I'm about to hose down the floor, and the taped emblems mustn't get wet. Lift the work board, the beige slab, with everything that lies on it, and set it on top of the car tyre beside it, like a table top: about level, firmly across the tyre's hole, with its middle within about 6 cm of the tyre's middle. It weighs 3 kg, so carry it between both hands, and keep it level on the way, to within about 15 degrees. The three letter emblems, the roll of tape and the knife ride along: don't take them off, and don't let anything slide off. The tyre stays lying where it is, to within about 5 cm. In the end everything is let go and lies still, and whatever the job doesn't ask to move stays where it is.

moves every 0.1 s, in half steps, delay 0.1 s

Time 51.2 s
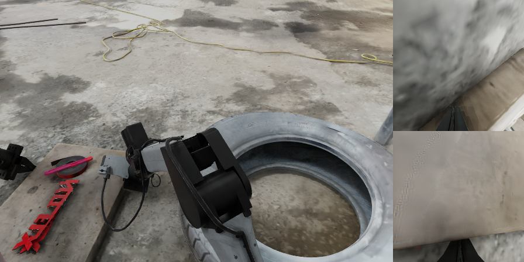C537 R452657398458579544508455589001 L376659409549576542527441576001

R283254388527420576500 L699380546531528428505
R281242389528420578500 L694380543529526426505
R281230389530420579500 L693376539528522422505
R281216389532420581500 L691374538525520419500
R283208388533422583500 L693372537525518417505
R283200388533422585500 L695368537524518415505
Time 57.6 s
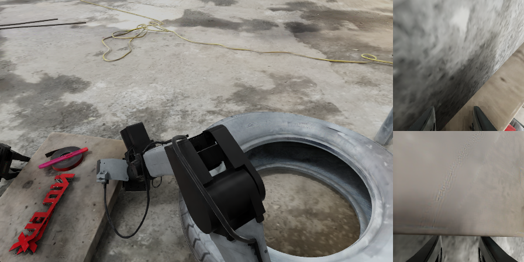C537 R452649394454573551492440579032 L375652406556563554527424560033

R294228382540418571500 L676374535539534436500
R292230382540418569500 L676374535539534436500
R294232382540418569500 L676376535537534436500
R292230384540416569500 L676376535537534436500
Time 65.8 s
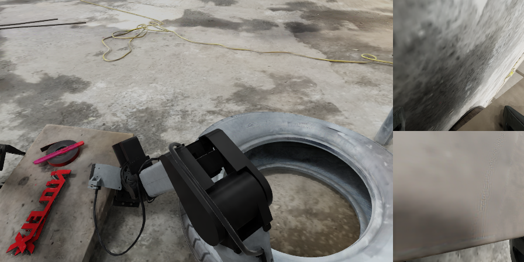C537 R450647388454565561508435575084 L375649400559560554511428568084

R292254366546402557500 L651390542551536464500
R292252366546402557500 L651390542549536462500
R292252366546402557500 L651390542549538462500
R292252366546402557500 L651390542549538462500
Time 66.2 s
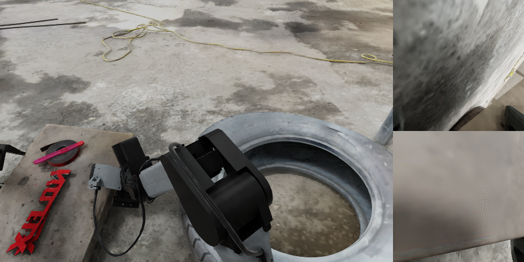C537 R450647388454565561508435575085 L375649400559560554511428568085

R292252366546402557500 L651390542549538464500
R292254366546402557500 L651390544551538464500
R292254366546402557500 L651392544551538464500
R292252366546402557500 L651392542549536462500
R292250366546402557500 L650394540549536462500
R292252366546402557500 L650394540547536463500
R292254366546404557500 L650392540547536461500
R292256366546404557505 L650390540547536461505
R292258366546404557505 L650390540549536461505
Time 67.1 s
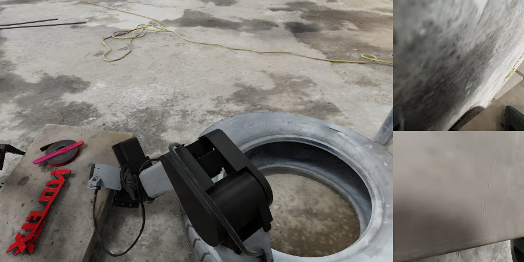C537 R450647388454564561509435575087 L375649399559560554510428569087

R294258365546404557505 L651388542549534461500
R294260367546406557500 L651388542549534462500
R294258367545406556500 L650388540549536461500
R294258367545404556500 L650388540549536462500
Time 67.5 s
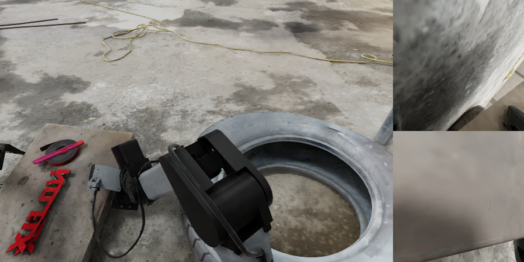C537 R450647387454563562510434575090 L375649399559560554509428569089

R294258367547404555505 L648388541549536462506
R294260367545404556505 L650390540549536462506
R294260367545404556500 L649390543549536462500
R295260369545404556500 L649390545551536464500
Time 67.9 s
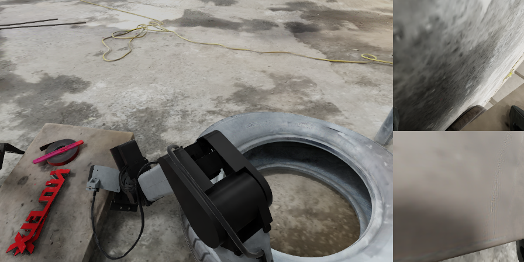C537 R450647387454563563511434574094 L375649398560560554509429570094

R295260369545402554500 L649390545551536464500
R295260369545402554500 L649390545551536464500
R295258369547402553500 L649390545551536464500
R295260369547402553500 L649390545551536464500
R295260369547402553500 L651390544551536464500
R295260369547402553500 L651390544551536464500
R295256369545402556500 L649390545551536462500
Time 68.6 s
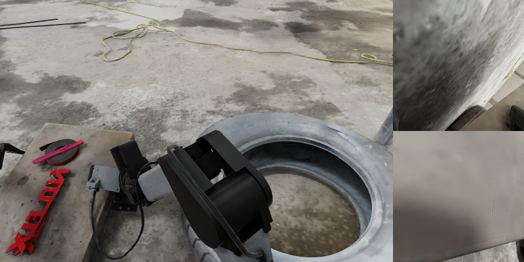C537 R450647387454563563511434574094 L375649398560560554508429570094

R294254367545402556500 L647392545551534462500
R294256367546402557500 L645390546553534462500
R294256365544402558500 L645388544553532460500
R294256365544402558500 L645388544553532460500
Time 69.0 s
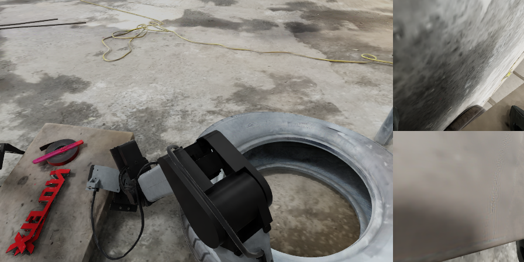C537 R450647387454563563512434574094 L376649398560559554507429570094

R294256364544402560500 L643388544553532460500
R294256364542400560500 L643388544553532462500
R293256362542400558500 L643388544553532462500
R293256362544400558500 L641388544551534464500
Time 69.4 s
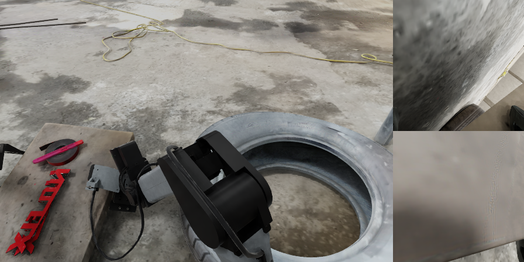C537 R449647387454562563514434574094 L376649398561557556504428569094

R294256364543400556500 L641388544552534466500
R295258363545400556500 L641388544552534466500
R295256363545400556500 L641388544552534466500
R295258363545398556500 L641388544552534466500
R295258363545398556500 L641388544552534466500
R295258363545398556500 L641388544552534466500
R295258363545398556500 L641388544552536466500
R293256360545398556500 L641390543552534466500
R292256358546396557500 L642392540553534464500
R292256356544396558500 L642392540553534464500
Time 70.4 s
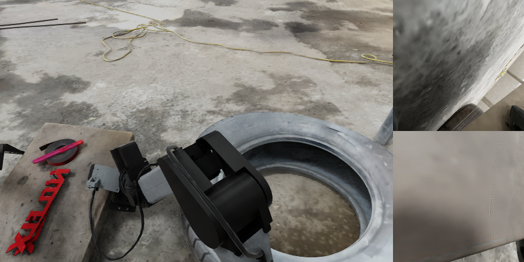C537 R449647387453561564515434574094 L376649398561556556503428569094

R292256356544396558500 L642392540553534464500
R295256363540402561500 L640390539550530458500
R301256368539408563500 L638388539547526455500
R307254379537416566500 L633384538544522449500
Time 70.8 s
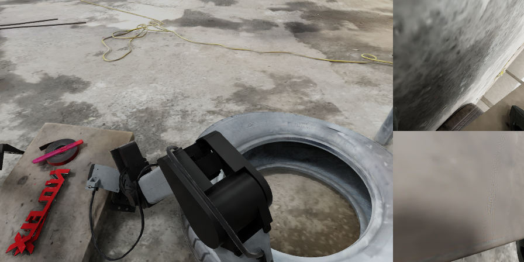C537 R449646387453561564515434574094 L376649398561555557502427569094

R313254388534424568500 L631382536539518444500
R318252393532428569500 L629382535534516441500
R322252398528434572500 L626382533531514436500
R322252398528434572500 L627382535531514436500
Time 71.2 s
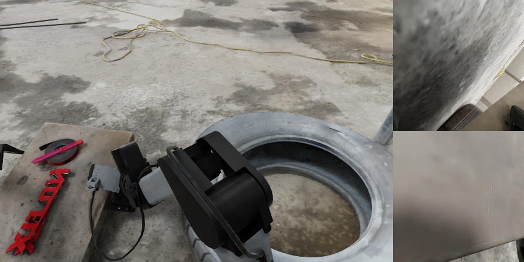C537 R449646387452560564515434573094 L376649398561555557502427568094

R322252398528432572500 L627382535531514438500
R322252398528434572500 L627382535531514438500
R322252398528434570500 L627382535531514438500
R322252398528434570500 L627384535529514438500
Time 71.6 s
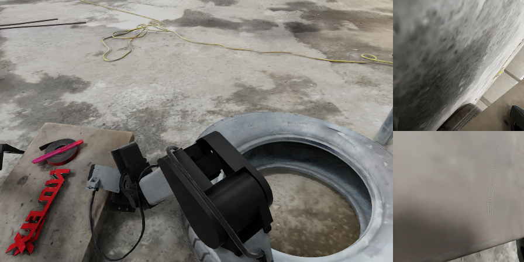C537 R449646387452560564515434573095 L376649399561554558502426567095

R322250398528432572500 L626382533529514438500
R322250398528432572500 L626382533529514438500
R322250398528432570500 L626384533529514438500
R328252407526438572500 L624382534525512435500
R333252414525442574500 L620382535522510432500
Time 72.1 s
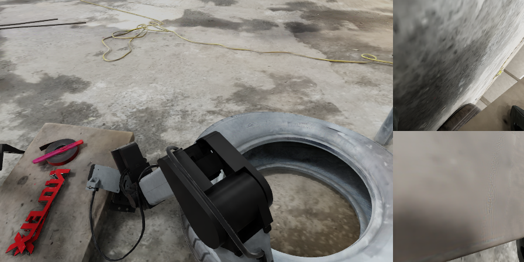C537 R449646387452560564516434573095 L376649399561554558502426567095

R339248421524448579500 L616384536518506426500
R347242428523454583500 L612386535513502421500
R352238434521460585500 L608390533508500418500
R360232441518464590500 L604394534503496413500
R363226444516468593500 L600398535501494412500
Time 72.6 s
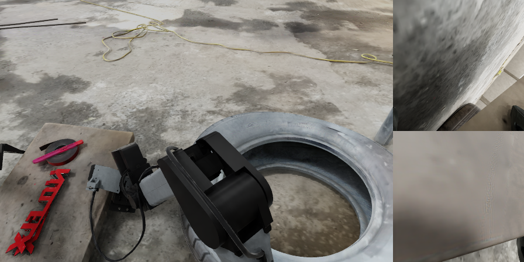C537 R449646387452559565516433573096 L376648399561554558502426567096

R368222449517470595500 L598404534496492409500
R366220450520468592500 L598404534496492409500
R364218448522466589500 L600406535498492410500
R364218448524464589500 L600412535499494414500
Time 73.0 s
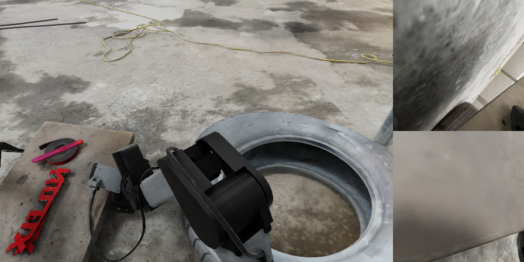C537 R450647387453559566521435573096 L376647398561553559498426568096

R364218448524464589500 L602412535499496414500
R364218448523464587500 L602414535500496416500
R364218448523464587500 L602414535502496416500
R362218449523464587500 L602414533500496416500
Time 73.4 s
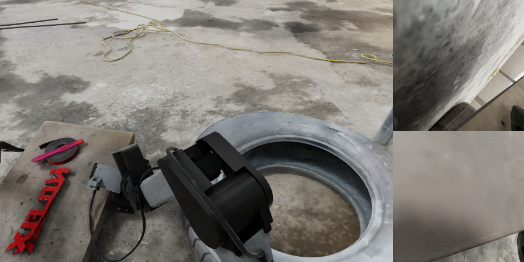C537 R450647387453559566522435573096 L376647399561553559497427568096

R362218449523462587500 L602414533502496416500
R362218449523462587500 L602414533502498418500
R358214443527462586500 L605428530499498414500
R353210438531460585500 L605440528498498410500
R355208438535462584500 L603442528498496410500
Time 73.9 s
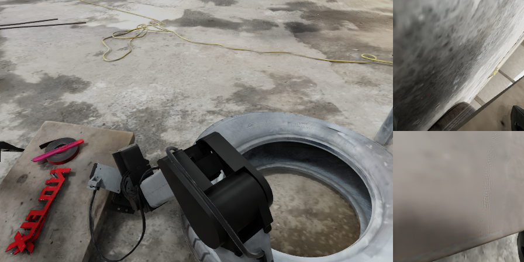C537 R450647387452558566522435573096 L376647399562552559497427568096

R357206437539462584500 L601438529498496410500
R357206437541464583500 L600430527498496410500
R357204436543464581500 L599428529498496410500
R357206436543462581500 L597430530499496412500
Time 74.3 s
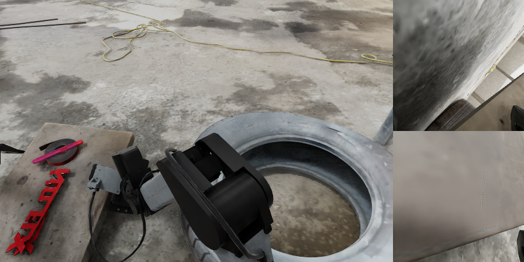C537 R450646387453555569522431569096 L376648399564548559495426567096

R359206435541462581500 L597430530497494415500
R357208436537460582500 L597430530498494416500
R357210436535458582500 L597432530496494417500
R357210436533458583500 L597432530496494417500
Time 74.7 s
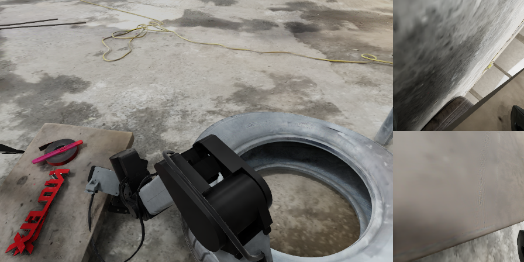C537 R450645386455553572522428566096 L376648399565547559494425566096

R357210436533458583500 L597432530496494417500
R357210436533456583500 L597432530494494417500
R357210436533456583500 L597432530494494417500
R355210436533456583500 L597432530494494417500
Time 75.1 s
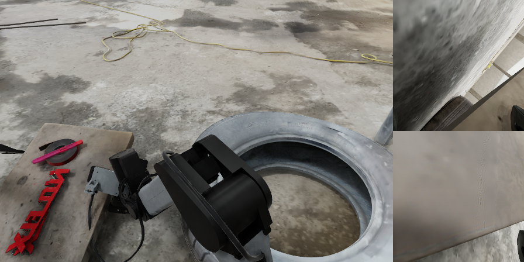C537 R450645386455553572522428566096 L376648399566546560493425566096

R355210436531456583500 L597432530494494417500
R356208434535458584500 L595430530496494417500
R354204432539458584500 L594428528495494415500
R355204430543458583500 L593428531495494415500
R355204430545458582500 L591430531495494415500
R357208429544458580500 L589434533495494415500
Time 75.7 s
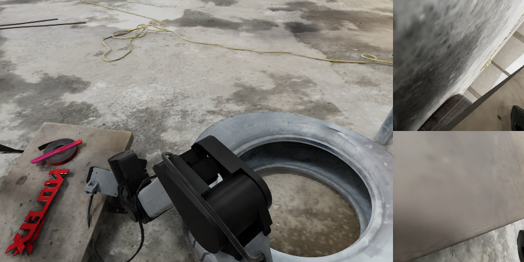C537 R450644386456550575522425563096 L375647398567544560492424565096

R357212427544458578500 L587434534496494417500
R355220428546458578500 L586436536496494417500
R354228426546458578500 L586438536494494419500
R354238426544456576500 L582440537495494421500
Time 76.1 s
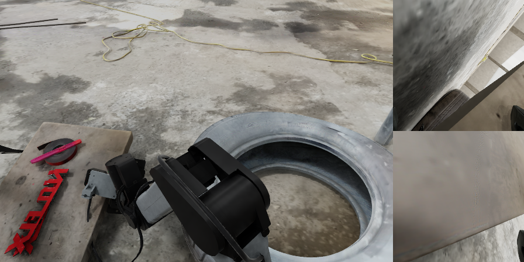C537 R450642386458544580520419555096 L376646398570539560489423563096

R353252426541454575500 L582444537493494424500
R351262427537452574500 L580446538492492428500
R349274429534452572500 L579450540489492431500
R349276429531450573500 L580452538487492431500
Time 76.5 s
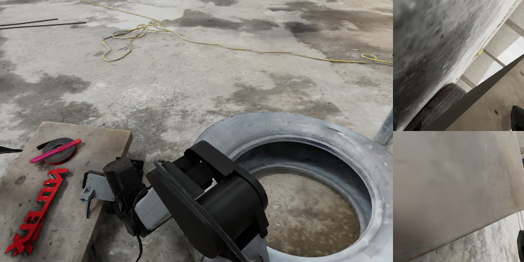C537 R450640385460539583519415549096 L376645398573535560487422561096

R349278431527450576500 L579454540485492434500
R348280431525448576500 L579454540485492434500
R348280431526448578500 L579454540483492434500
R348280431526448578500 L579454540484492436500
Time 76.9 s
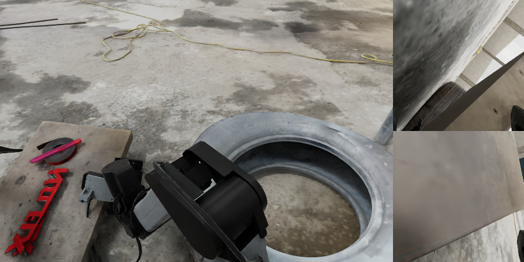C537 R450640385461538584518414547096 L376645398573533560486422560096

R348280431524448579500 L578454538484492436500
R348280431523446577500 L578454538484492436500
R348280431524446579500 L578454538484492436500
R342244445530442579500 L582448537489494439500
R337210458536438580500 L587442534493496440500
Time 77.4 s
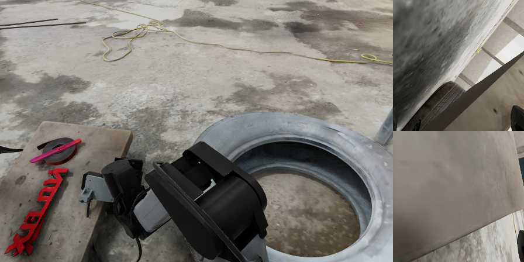C537 R450640385462538584518414547096 L376645398573533560486422560096

R338194460537434576500 L585428534503496448500
R338180460539430573500 L584416535510498453500
R338174460541426573500 L587404534513498456500
R339166460543426572500 L588392536516500462500
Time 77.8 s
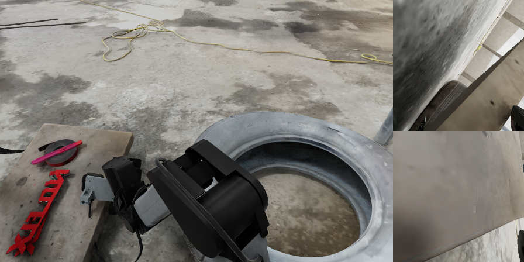C537 R449641386459544580507415551096 L377645397574531560491416554096

R339170458542426571500 L590392535515502464500
R339174460542426571500 L590392535515504466500
R343182459541430573500 L592396535511504465500
R346188460539434573500 L592398535508502463500
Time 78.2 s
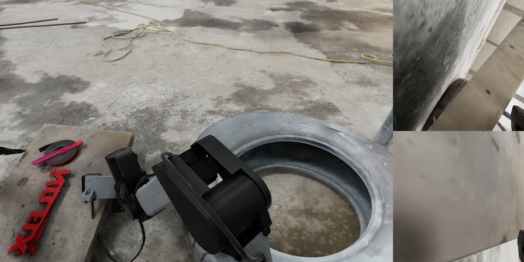C537 R447641387452550572494416554097 L378644397575530559500411546096

R349190458538440578500 L588402536503500458500
R351190457539446582500 L586404536498498455500
R353190457537450584500 L582406537495498452500
R353190457537452584500 L582406535493498450500
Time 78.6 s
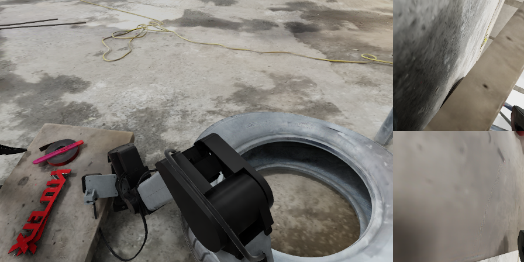C537 R447641387450551570489416554097 L379643396575531559504409542096

R354190459535452584500 L580406538493496450500
R354190459535452584500 L578412538491494451500
R353190457535452584500 L580412538491494449500
R353192457535452584500 L580408538490494447500
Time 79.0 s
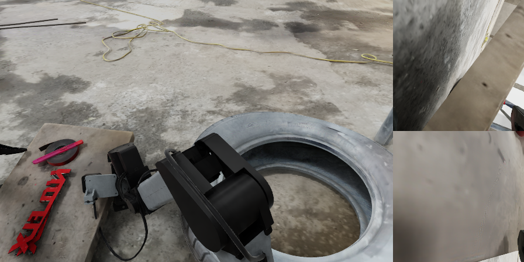C537 R447641387449551569489416554097 L379643396575531559505409541097

R353192457535452584500 L580408538491496449500
R355192456535452584500 L580408538491496449500
R352216459531448577500 L578404536495496452500
R348240460528444570500 L578402536498496455500
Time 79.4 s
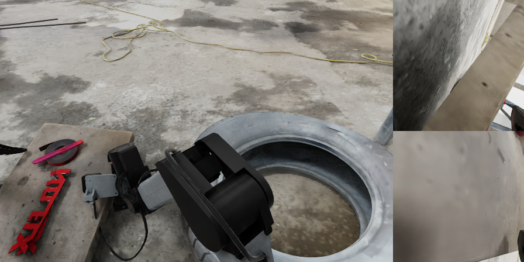C537 R447641387449551569489417554097 L380643396575531558506409540097

R346246460529436565500 L579400534505498460500
R346252462530432563500 L581398531511500465500
R348258462532428561500 L580398529516502472500
R351262464533426556500 L580400529521504475500
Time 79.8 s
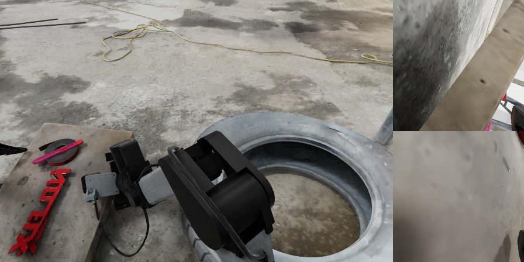C537 R445641387445554563481418554097 L380642396575531558509407537097

R354264463533424556500 L582400527523506476500
R360268461534424554500 L581398525526506480500
R364270460537424555500 L579398525529504481500
R370272461537426555500 L577400524529504481500
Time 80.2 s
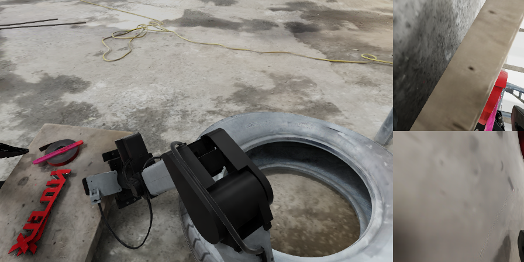C537 R442642387435557550468420550097 L382641395576531557522405523097

R377276462537430555500 L575402522528504479500
R383280460536432553500 L573402523528504479500
R387282462536438553500 L569404524526502478500
R391284463536442553500 L567404524523502476500
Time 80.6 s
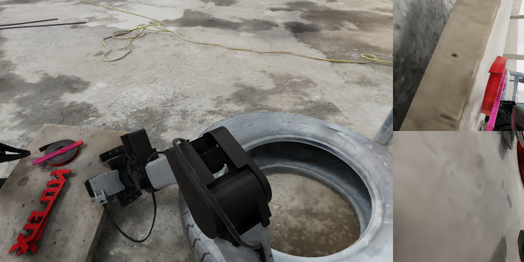C537 R440642386427556540461419543097 L383641393576531556532406510097

R394284464533450554500 L563406527516500472500
R396286466530456553500 L562408529512496469500
R397288468528460553500 L558410532507494466500
R397288470528462553500 L558408532504494464500
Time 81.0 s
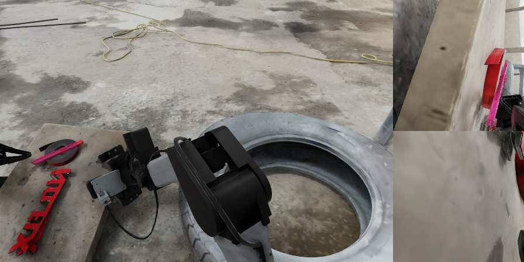C537 R440641386425555537460418540097 L384640393577531556535406504097

R397288470528462553500 L558410532504494464500
R397288470528462553500 L558410532504494464500
R397288470528462553500 L558410532502494465500
R399288469526462554500 L558410532502494465500
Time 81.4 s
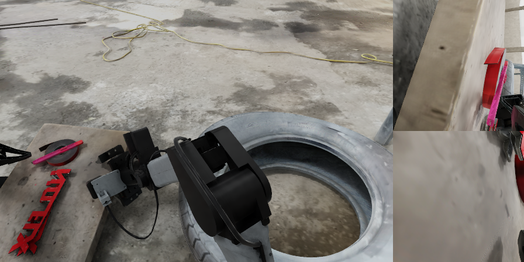C537 R440641386424554536459417539097 L384640393577531556535406503097

R397288470526462552500 L555424537495492458500
R399290469526462552500 L550440542487490452500
R399290469526462552500 L546452543480488447500
R399290469526464554500 L544464543473486443500
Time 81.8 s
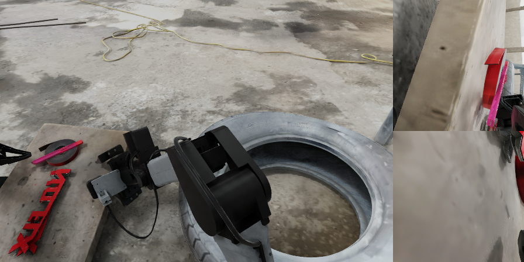C537 R439641386424554535459417539097 L384640393577532555535406505097

R399292469526464552500 L540468542477484444494
R401292469526464552500 L537470539480484447494
R401290469526464552500 L538472534485488452488
R399288469526464554500 L538472533490490455490
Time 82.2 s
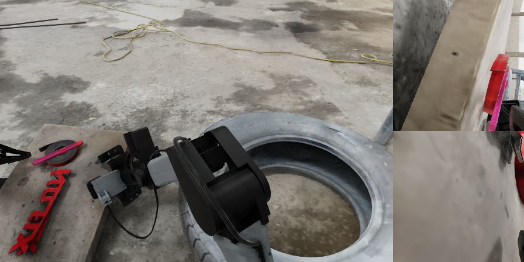C537 R439641386424555535459418539097 L383642393577532556531406512090

R399288469526464554500 L541474530495490458485
R399286469526464554500 L543474527500492461488
R401286469526464554500 L544470525504494464485
R398286467526464554500 L546468525510496469489
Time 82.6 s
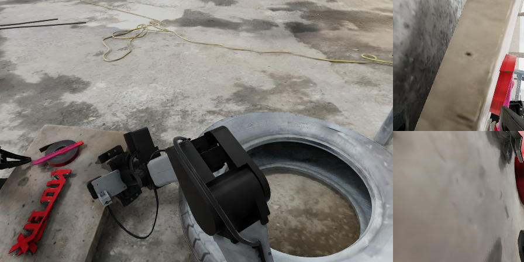C537 R439642386424555535459418539097 L382644393577532555532406511075

R399286469526464554500 L547464526510496469480
R399286469526464554500 L547460526510494469483
R399286469526466554500 L547458528507494466489
R399282469528464553500 L546460525498494464492
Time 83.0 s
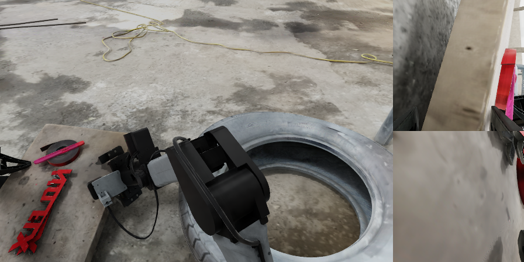C537 R439642386424555535459418539097 L382645393577530556535406503060

R398280467528464553500 L546460525494494464493
R398278467528464553500 L547464526492494465494
R398280467528464553500 L547464526492494465494
R398278467528464553500 L546464525492494465504
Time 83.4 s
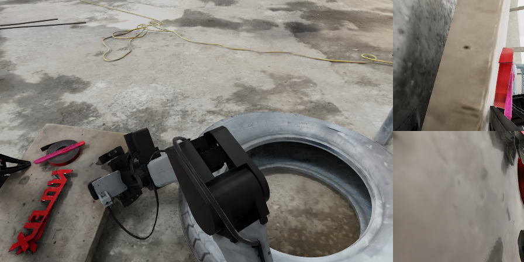C537 R439643386424555535458418539097 L382644393577529557535406501058

R398278467528466553500 L547464526492494465500
R399278469528466553500 L547464526492494465500
R403264462527466557500 L555446527489496470500
R408250455524466560500 L564428529488500474500
R416210453527468568500 L569428524480502476500
R421168450531468575500 L570428521472502477500
R430156452529470577500 L571416525470502476500
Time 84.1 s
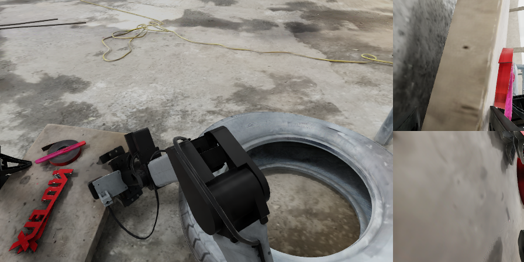C537 R440642386424555536460418541098 L383644394576531556536407502058

R438148450528472578500 L574408529472500474500
R446146452526476578500 L579402534471498472500
R450154452524476579500 L584394537473498469500
R454160451521478577500 L586388538473498469500
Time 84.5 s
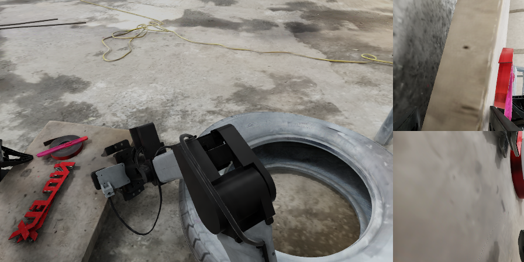C537 R443636390423551539469417547098 L385639396576535555536407510058

R452168449521476577500 L588384538477498468500
R453174447521476575500 L590380535479498470500
R455178444520476573500 L594372536483500469500
R458182440522474571500 L596366536487502468500
